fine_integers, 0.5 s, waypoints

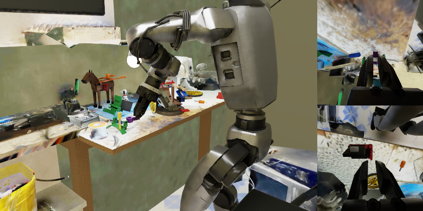R 169 -255 64, 1 4 -100, -19 98 4, 14. L 198 228 38, 18 46 -87, -93 36 -1, 9. Camera -363 749 302, 64 -71 -29, -74 -67 0
16864,-25515,6444,-2944,31167,683,1369,19786,22814,3772,-15175,22163,3906,853

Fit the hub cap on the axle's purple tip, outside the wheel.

16839,-25505,6442,-2940,31174,684,1500,21581,19699,5131,-18505,25633,-1008,0
